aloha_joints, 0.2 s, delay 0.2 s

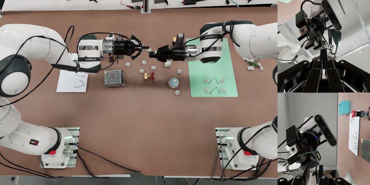R joints 26 19 4 -129 114 106 -61, 431 -23 251, -1 100 -1, -2 -1 -100, 20. L joints -15 19 -16 -125 -113 111 0, 450 3 290, -1 -100 1, 85 -1 52, 3. Camera -53 25 1032, 33 3 -94, 0 -100 -3
[-0.269, 0.337, -0.282, -2.173, -1.977, 1.943, 0.006, 0.03, 0.456, 0.333, 0.064, -2.255, 1.990, 1.852, -1.071, 0.22]

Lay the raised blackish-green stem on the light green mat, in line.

[-0.269, 0.337, -0.283, -2.173, -1.977, 1.945, 0.006, 0.00, 0.459, 0.367, 0.072, -2.221, 2.021, 1.852, -1.063, 0.23]
